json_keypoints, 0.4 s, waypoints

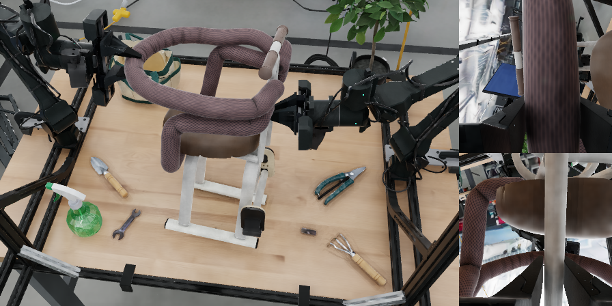R -83 -107 302, -5 100 -8, -97 -2 25, 13. L -95 158 427, -2 -100 -6, -26 6 -96, 32. Camera -750 -133 1055, 59 10 -80, 14 -99 -3
{"right": {"points": [-77.3, -226.1, 312.0, -66.7, -106.2, 297.7, -99.0, -107.0, 306.1]}, "left": {"points": [-92.7, 277.9, 433.6, -102.1, 159.7, 401.6, -88.5, 156.6, 452.0]}}

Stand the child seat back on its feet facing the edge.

{"right": {"points": [-137.2, -220.5, 344.4, -138.9, -100.9, 329.9, -158.8, -102.7, 331.1]}, "left": {"points": [-151.6, 283.5, 449.0, -158.1, 164.1, 435.2, -156.7, 163.4, 455.1]}}
